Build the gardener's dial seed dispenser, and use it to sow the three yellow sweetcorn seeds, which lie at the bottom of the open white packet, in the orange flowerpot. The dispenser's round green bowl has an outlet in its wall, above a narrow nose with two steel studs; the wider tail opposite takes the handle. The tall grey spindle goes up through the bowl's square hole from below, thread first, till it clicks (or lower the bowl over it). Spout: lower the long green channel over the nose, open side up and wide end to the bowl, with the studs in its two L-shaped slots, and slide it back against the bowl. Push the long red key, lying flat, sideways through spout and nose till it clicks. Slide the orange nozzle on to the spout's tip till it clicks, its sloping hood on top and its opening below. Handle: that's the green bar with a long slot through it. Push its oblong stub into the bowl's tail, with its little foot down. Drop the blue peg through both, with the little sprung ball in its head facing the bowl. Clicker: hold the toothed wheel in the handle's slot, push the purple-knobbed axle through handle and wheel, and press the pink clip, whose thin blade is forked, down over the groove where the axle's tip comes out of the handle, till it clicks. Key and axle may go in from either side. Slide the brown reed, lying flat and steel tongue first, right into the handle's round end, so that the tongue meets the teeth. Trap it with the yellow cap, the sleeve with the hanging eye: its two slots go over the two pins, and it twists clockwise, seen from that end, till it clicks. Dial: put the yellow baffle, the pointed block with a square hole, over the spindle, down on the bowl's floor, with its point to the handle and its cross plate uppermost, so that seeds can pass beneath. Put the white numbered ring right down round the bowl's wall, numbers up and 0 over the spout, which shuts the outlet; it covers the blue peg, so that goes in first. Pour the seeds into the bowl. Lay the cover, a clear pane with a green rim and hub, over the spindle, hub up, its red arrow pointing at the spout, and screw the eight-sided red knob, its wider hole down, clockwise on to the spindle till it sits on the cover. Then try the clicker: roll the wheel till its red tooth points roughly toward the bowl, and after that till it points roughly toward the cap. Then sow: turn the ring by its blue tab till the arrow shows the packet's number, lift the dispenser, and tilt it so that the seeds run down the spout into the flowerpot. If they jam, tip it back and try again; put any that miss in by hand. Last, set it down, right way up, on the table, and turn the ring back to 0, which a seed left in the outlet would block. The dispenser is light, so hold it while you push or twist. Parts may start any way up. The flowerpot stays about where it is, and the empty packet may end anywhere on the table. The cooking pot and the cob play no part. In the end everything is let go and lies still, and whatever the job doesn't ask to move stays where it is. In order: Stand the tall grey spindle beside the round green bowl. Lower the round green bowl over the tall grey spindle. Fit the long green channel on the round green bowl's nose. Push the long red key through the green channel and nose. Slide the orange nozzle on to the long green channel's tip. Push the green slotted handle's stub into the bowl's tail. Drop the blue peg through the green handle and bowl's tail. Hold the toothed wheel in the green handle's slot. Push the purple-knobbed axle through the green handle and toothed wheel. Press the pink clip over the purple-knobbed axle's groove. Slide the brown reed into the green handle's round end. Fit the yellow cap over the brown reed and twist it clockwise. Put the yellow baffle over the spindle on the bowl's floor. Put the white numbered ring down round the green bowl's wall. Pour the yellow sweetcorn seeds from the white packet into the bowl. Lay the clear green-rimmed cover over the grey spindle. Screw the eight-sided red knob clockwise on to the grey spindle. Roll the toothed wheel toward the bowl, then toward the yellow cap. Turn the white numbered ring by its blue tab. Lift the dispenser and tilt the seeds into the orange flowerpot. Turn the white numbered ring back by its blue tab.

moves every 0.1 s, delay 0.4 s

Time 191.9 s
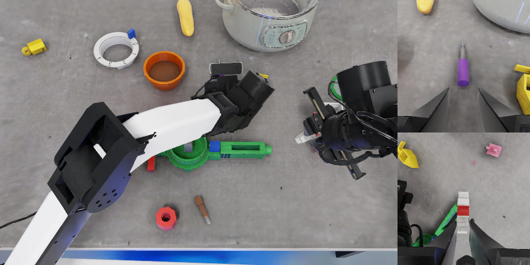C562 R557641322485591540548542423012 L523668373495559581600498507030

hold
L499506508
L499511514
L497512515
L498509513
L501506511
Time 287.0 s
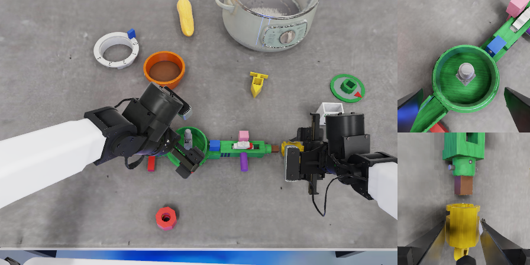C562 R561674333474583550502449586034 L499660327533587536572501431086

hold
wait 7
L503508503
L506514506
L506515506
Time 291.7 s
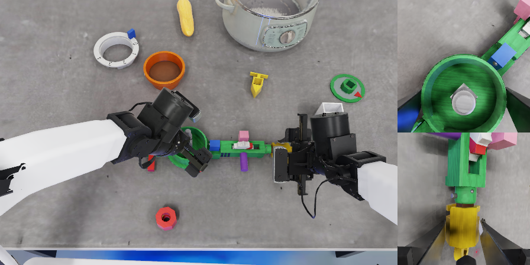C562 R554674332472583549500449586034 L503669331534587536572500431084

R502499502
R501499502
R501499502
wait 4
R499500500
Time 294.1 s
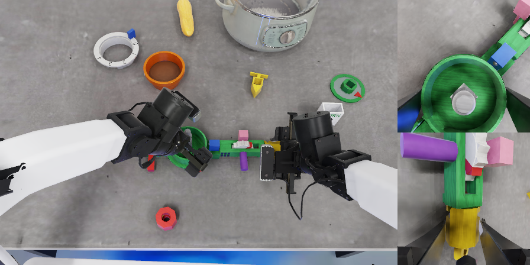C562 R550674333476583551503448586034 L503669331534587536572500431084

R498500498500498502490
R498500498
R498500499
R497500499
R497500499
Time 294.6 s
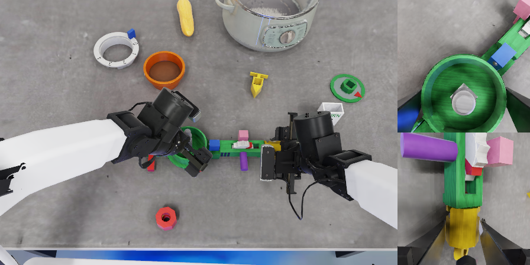C562 R550674333475583550503449586034 L503669331534587536572501431084

R498500499
R498500499
R497500499
R497500499
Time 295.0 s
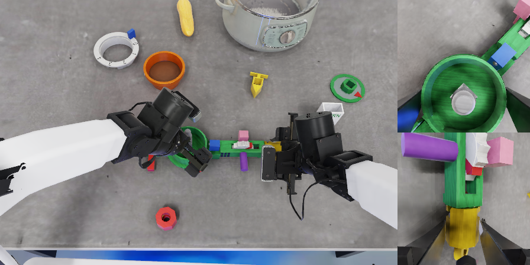C562 R550674332474583550503449586034 L503669331534587536572501431084

R498500499
R498500499
R497500499
R497500499
R497500499494499501490
R498500499488498501490
R498500498484498501490
R497500497484499501490
R497500497484499501490
R497500497484499501490
R497500497484499501490
R497500497484498501490
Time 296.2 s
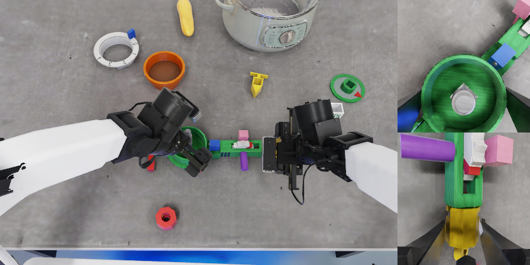C562 R550674333474589538502461592034 L503669331534587536572501431084

R497500496484498501490
R497500496484499502490
R497500496484499502490
R497499496483499502490
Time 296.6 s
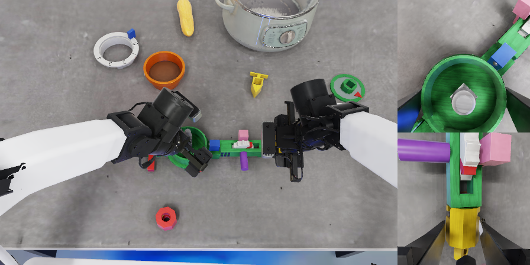C562 R550674333475595519502481598034 L503669331534587536572500431084

R497499496483499501490
R497499496484499501490
R497499496484499502490
R497499496483499502490
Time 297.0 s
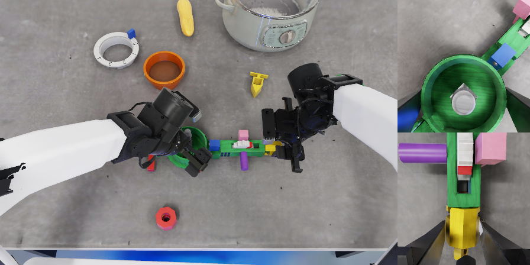C562 R550674333474597503502498600034 L503669331534587536572500431084

R497499496483499502490
R497499496483499502490
R497498496483500502490
R497498496483500502490
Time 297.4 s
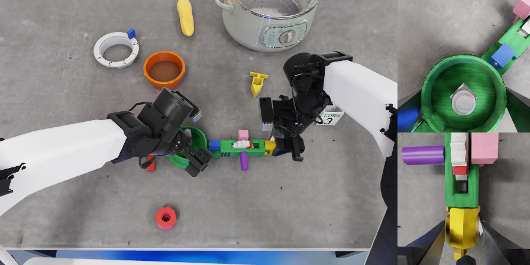C562 R550674332475595483502518598034 L503669331534587536572500431084

R497498496489500502490
R497499497495500503490
R496499497498500502490
R496499497
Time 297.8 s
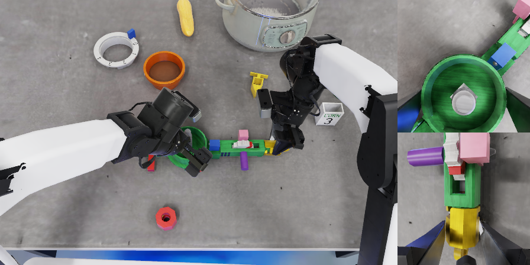C562 R550674332475589462501540592034 L503669331534587536572500431084

R497499497
R497499497
R497499497498500502490
R496499497
R496499497
R497499497
R497499497
R497499497
R497499497
R497499497
R497499497
R498499499
R500499500500500500490
R500500500500500500514
R500500500500500500510
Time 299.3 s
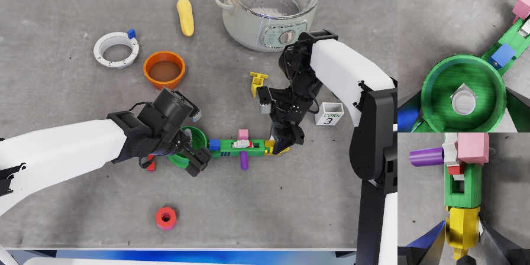C562 R550674332475587457501544590034 L503669331534587536572500431084

R500500500500500500508
R503501500
R504501500
R504501500
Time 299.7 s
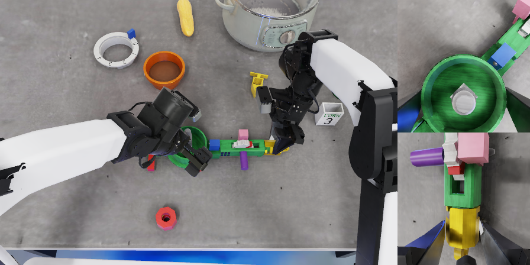C562 R549674332474586457501545589039 L503669331534587536572501430084

R508490507502501496500
R513478514504502495500
R513479517505508491500
R510487516504514487500
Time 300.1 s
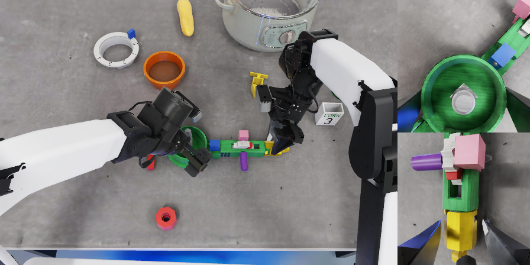C562 R549674333472586457500544590043 L503669331534587536571501430084

R505494515504517486500
R503497515505518486500
R503499515506519487500
R502499517507519487500
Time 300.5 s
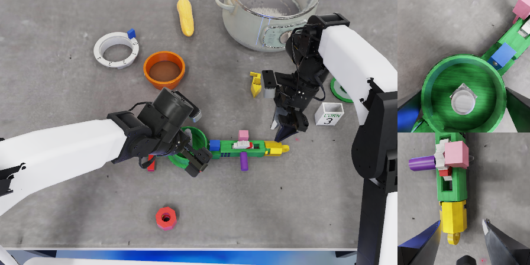C562 R550667339473589464508539592043 L503669331534587536572501431084

R502500517508520488500
R502501516508520489500
R502501517509521490500
R502502517509521490500
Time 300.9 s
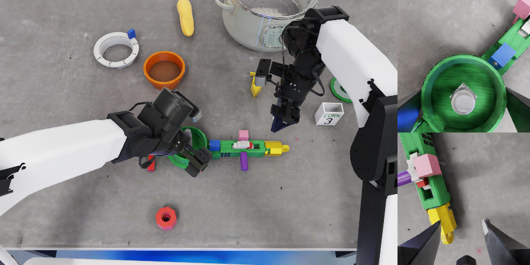C562 R550665343478594474533532589043 L503669331534587536572500431084

R502502518509521491500
R502501518510521491500
R502500518510521492500
R502500518511521493500
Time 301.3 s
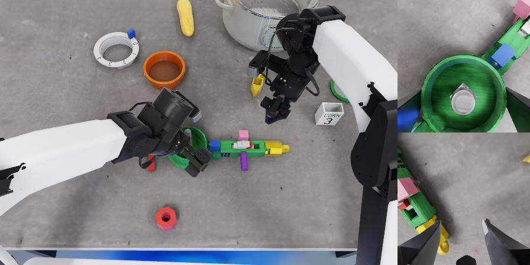C562 R549665348483598487556521580043 L503669331534587536572500431084

R502500519511522494500
R502499520511522494500
R501499520512522495500
R502499520512522495500
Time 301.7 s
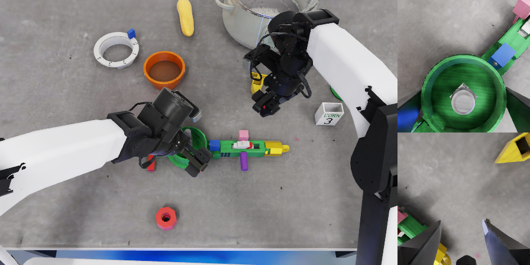C562 R547665352488599499575510565043 L503669331534587536572500431084

R502498520513522496500
R502498520513522497500
R502498521514522497500
R502497521514522498500
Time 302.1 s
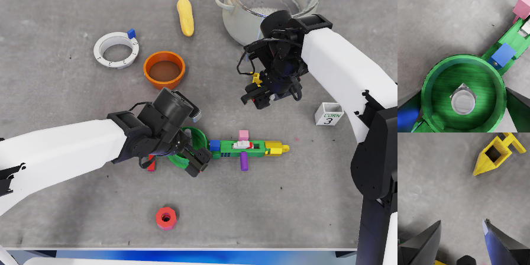C562 R546666357493599512589501545043 L503669331534587536572500431084

R502497521514521499500
R503496521514521499500
R504496516511515498500
R504496515511514499500
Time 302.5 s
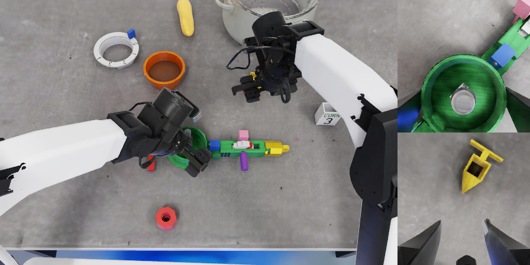C562 R544666362498597524598497522043 L503669331534587536572500431084

R504496514511514499500
R504495515511514499500
R504495515511514499500
R505496515511514500500
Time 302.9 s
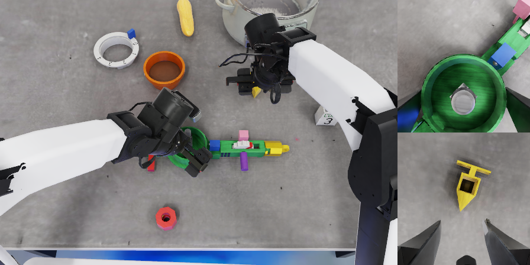C562 R543666366502594535600497502043 L503669331534587536572500431084

R505496514511514500500
R505495513509511499500
R505495510507508498500
R506496508505505497500
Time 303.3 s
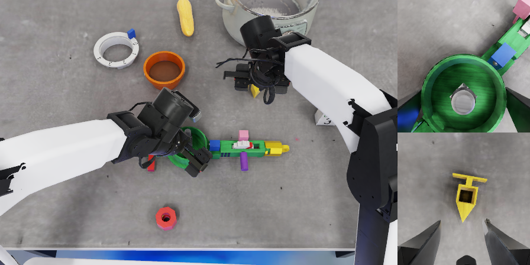C562 R542666369505591541599500490043 L503669331534587536572500431084

R506497506505503497500
R506497506504503496500
R506497506504503496500
R507496506504503496500
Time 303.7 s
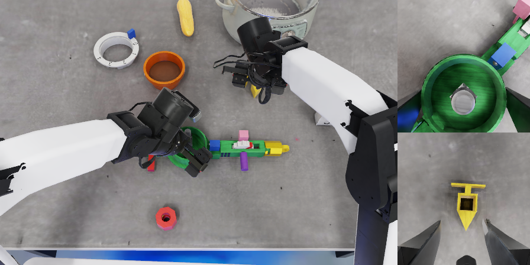C562 R541666371507588546598503479043 L503669331534587536572500431084

R507497505504503496500
R507497505504503496500
R507497505503503496500
R506497505504503497500
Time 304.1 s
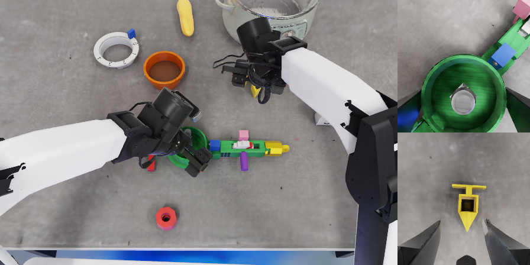C562 R541666371507588547598504479043 L503669331534587536572500431084

R506497505504503497500
R507497505504503497500
R506496506504503497500
R506496506504503497500
R507500508504503497500
R508510513503503497500
R509515515503503497500
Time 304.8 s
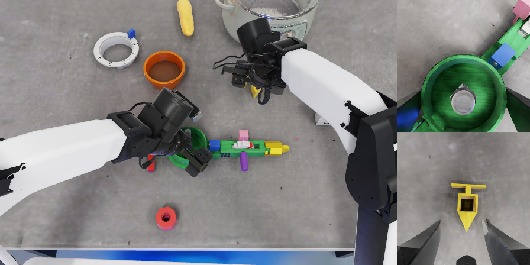C562 R541666371507588547598503479043 L503669331534587536572500431084

R509510512503503496500
R506500509504502497500
R505496507504502497500
R506496506504502497500
R506497506504502497500
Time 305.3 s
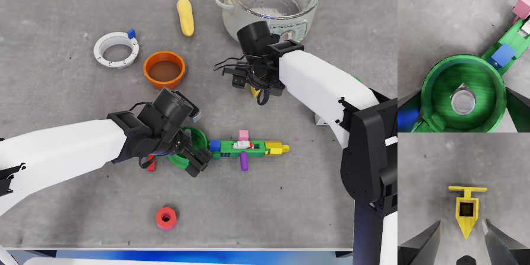C562 R542671373508588546597503478043 L503669331534587536572500431084

R506497506504502497500
R506497505504502497500
R506497505503502497500
R506496505503502496500
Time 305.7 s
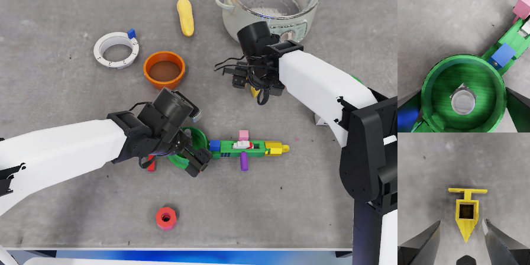C562 R542671374507588547597504478043 L503669331534587536572500431084

R506496505503502496500
R507497505503503496500
R507497505503503496500
R507497505503503496500
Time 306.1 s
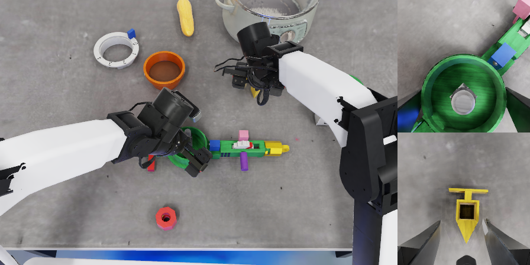C562 R542671374507588547598504478043 L503669331534587536572500431084

R507498505503502496500
R507499504503502496500
R509503508503502496500
R510507511503503496500
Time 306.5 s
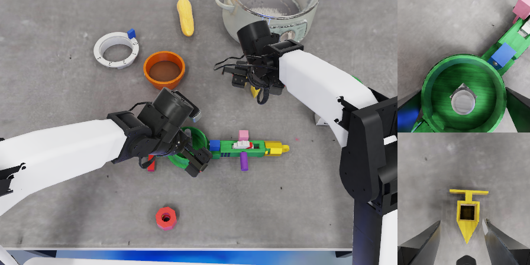C562 R542670374507588547598504478043 L503669331534587536572500431084

R510508513504503497500
R510505512504502497500
R508501510504502497500
R507503508503502497500
R507504509503502497500
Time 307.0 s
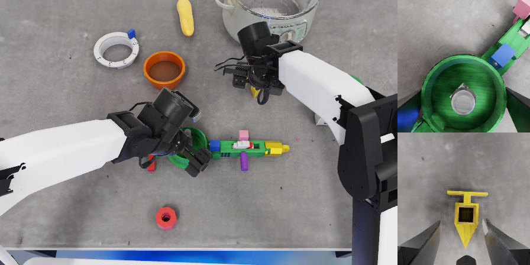C562 R543673375508588547597503478043 L503669331534587536572500431084

R507504511504502497500
R507504510504503497500
R506501509504502497500
R506498507503502496500
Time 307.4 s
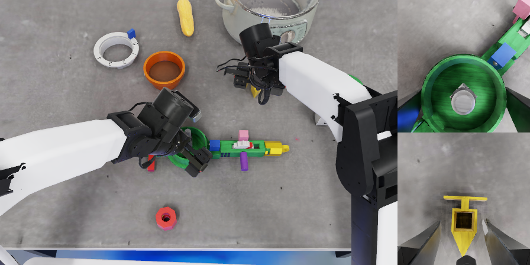C562 R543675376507588547598504478043 L503669331534587536572500431084

R507497507503502497500
R507498505503503496500
R507499504503503496500
R507499504503503496500
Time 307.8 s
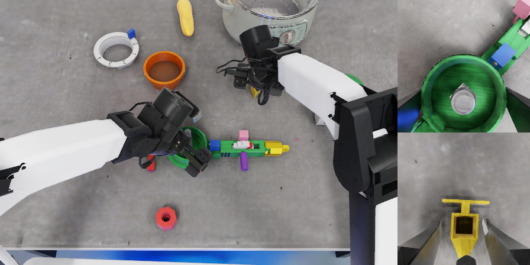C562 R544677378507588547598504478043 L503669331534587536572500431084

R507499504503502496500
R507499504503502496500
R507499504503503496500
R507498505503503496500
R507498505503503496500
R507498505503502496500
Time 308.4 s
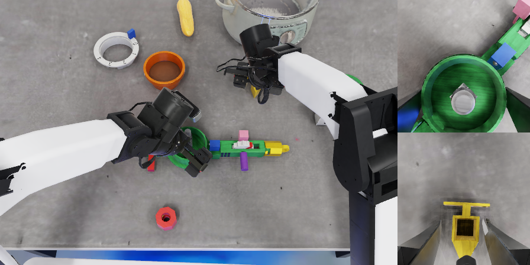C562 R544676378507588547598504478043 L503669331534587536572500431084

R507499505503502496500
R507499504503503496500
R508499505503503496500
R509499506503503496500
R509499506503502496500
R509498505503503496500
R508498505503503496460
R507498505503503496460
R507498505503502496471
R507498505503502496476
R507498505503502496476
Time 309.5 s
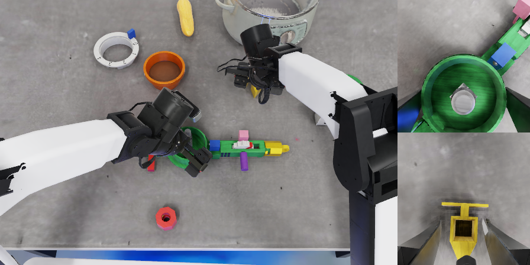C562 R544676378507588547598504478043 L503669331534587536572500431084

R507498505503503497476
R507498505503503497490
R507498505503503496490
R507498505503502496490
R507499505503503496490
R507499504503503497490
R507499504503503496490
R507498505503502496490
R507498505503503496490
R507498505503503497490
R507498505503503497490
R507498504503502496490
R507498504503502496490
R507498505503503497490
R507498505503503497490 L500500500500500500514
R507498505503503497490 L500500500500500500505
R507498505503502496490
R507498505503502496490
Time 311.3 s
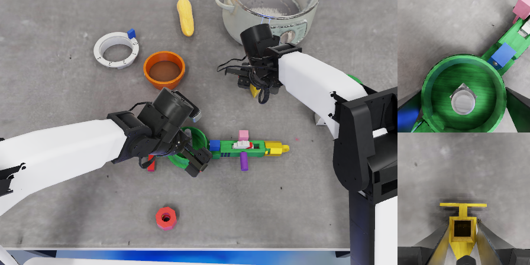C562 R544676378507588547598504478026 L503669331534587536572500431084

R507498505503503497490
R507498505503503497490
R504484501501500498490 L494485496
R500469498500498499490 L489471490
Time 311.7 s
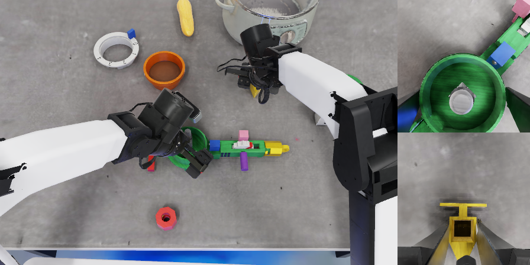C562 R544676378507588547598504479026 L503669331534587536572500430087

R496467494499494498490 L488463492
R493474491499490496490 L489464497
R493486489498489495490 L490468500500500500500
R494489490498488495490 L489470507
R495488492499488495490 L488470514501500500500
R494488492500488495490 L488469518502500499500
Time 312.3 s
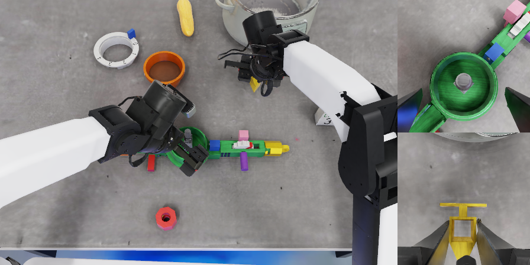C562 R542668376502589545599505485026 L500659329535586537572500431087

R497492496501493496490 L492481510
R498492497501493496490 L490490516500501499494
R497492495501491496490 L486494525501501499494
R494490493501489496490 L482493533
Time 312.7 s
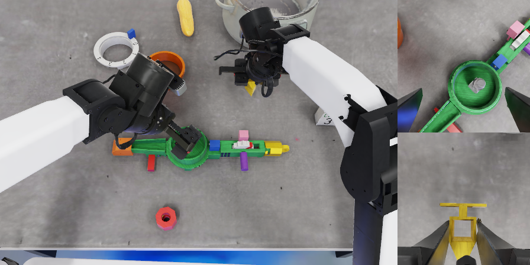C562 R537664371496592539600503501026 L497647333535585538573501432087

R497492496502492497490 L489494521
R498494496501492496490 L489497521502502499489
R497493495501491496490 L487498526502501498489
R494492493501489496490 L482498535503500498494
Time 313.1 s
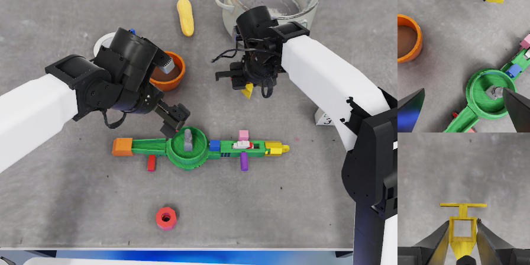C562 R535663368493593536599503512025 L493643340536585539574500432082

R496493497502492497490 L490497524503501498500
R497493497502492497490 L490497523503502498490
R496492495502490497490 L488496528503502497490
R493490493502488497490 L483497535503501498494
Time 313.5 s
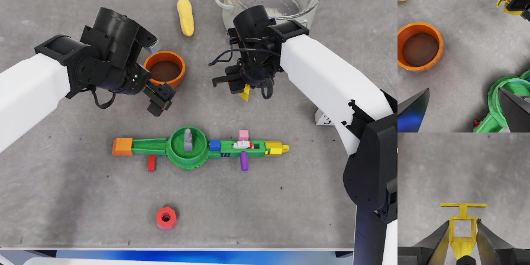C562 R532661364489594533596502526025 L486642351537583541574500433072

R496492497502492498490 L490498523
R497494497502492498490 L490498522502502498489
R496493495502490498490 L487498527502501497489
R493491493503488498490 L482499534502500498494
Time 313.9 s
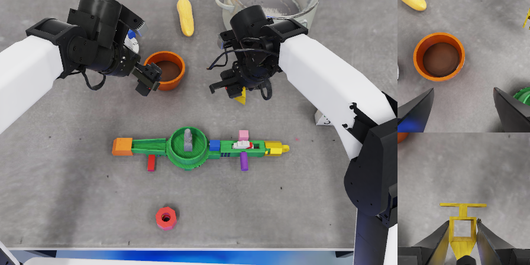C562 R528659361485594529592503539025 L481641362539581544574501433062

R495493496503492497490 L489499523
R496494496503492497490 L490499521501502498490
R496494495502490498490 L487498526502502498490
R493493493502488499490 L482500533502501498494
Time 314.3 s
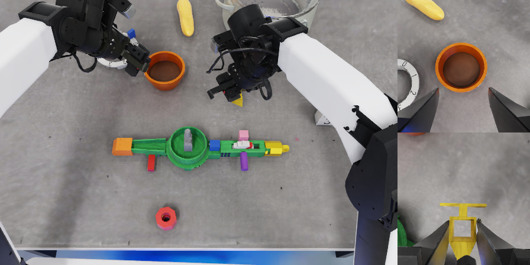C562 R525657357480595525586505551025 L476641373540579546575501434052

R496494497503492499490 L488501522
R495493496503491498490 L490502521501501498489
R494493495503490498490 L488501526502501498489
R492493492503488499490 L482503533502501498494
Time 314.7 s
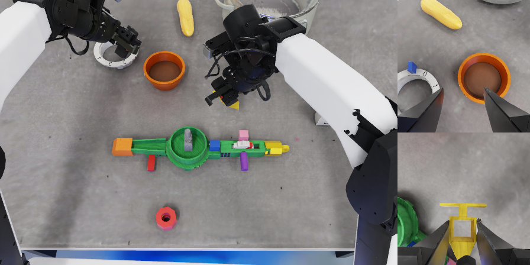C562 R523655354477595522580505560025 L472640382542577548575501434042

R496494496503492499490 L487504521
R496494496503491499490 L491513516500501498491
R494495494503489499490 L492520519501501498491
R491492492504487500490 L488527525502501498495
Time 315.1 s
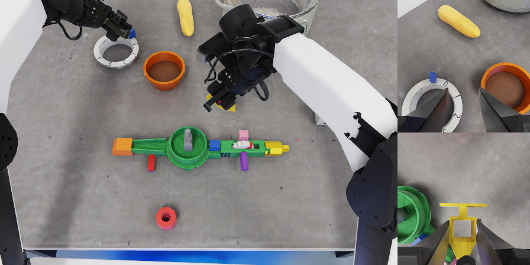C562 R519653350473595518569507572025 L465641394543575551575501434032

R495494497504492500490 L491518516
R496494497504492500490 L496520510
R495495495503490499490 L499525509503502498500
R492494492503488500490 L497538510
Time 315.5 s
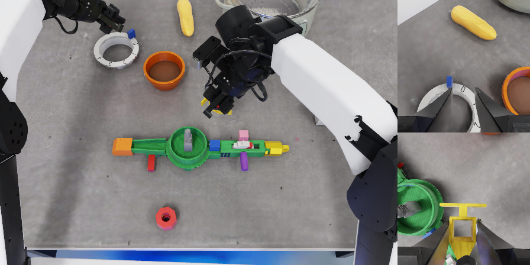C562 R515651347469594514559508580025 L461646402544574551576500435023

R495495496503492500490 L497529507
R493494493504489501490 L499511504
R489491489505484502490 L501500502
R485490485505481503490
